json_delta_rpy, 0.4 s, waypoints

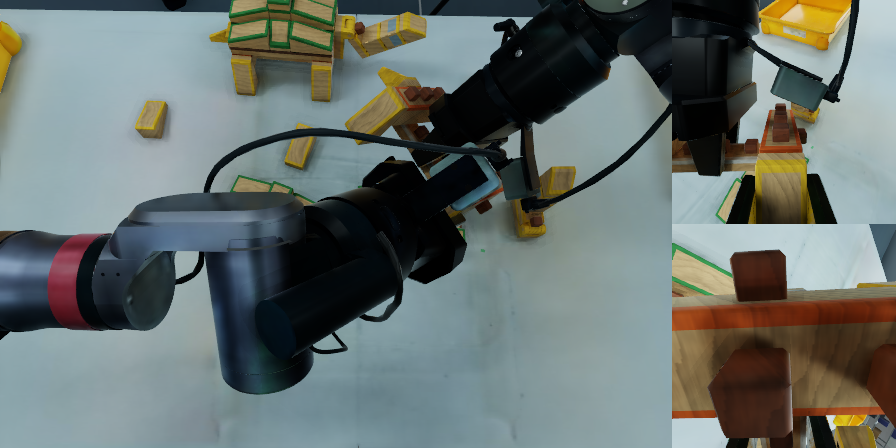R 385 -118 159, -25 58 -78, -40 67 63, 32. L 301 -113 202, 44 -67 -59, -86 -51 -5, 31. Camera 154 0 623, 29 0 -96, 2 -100 1

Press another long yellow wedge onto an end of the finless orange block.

{"right": {"position": {"x": -1.0, "y": 2.5, "z": 1.2}, "rotation": {"roll": 0.5, "pitch": 0.2, "yaw": 0.2}, "grip": 0.00}, "left": {"position": {"x": 3.2, "y": -2.0, "z": -3.3}, "rotation": {"roll": 0.1, "pitch": 0.0, "yaw": 0.2}, "grip": 0.00}}
